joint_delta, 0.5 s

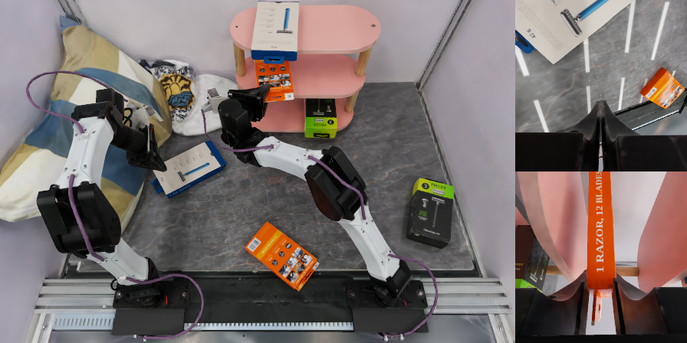R joints 47 135 108 24 64 -88, 507 0 239, 96 -28 -4, 4 0 100, 23. L joints 9 94 84 -70 25 2, 305 281 173, 23 -40 -89, 4 -91 42, 0. Camera -175 -3 944, 51 3 -86, 0 -100 -3

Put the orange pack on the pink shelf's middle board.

R490520471555485498515
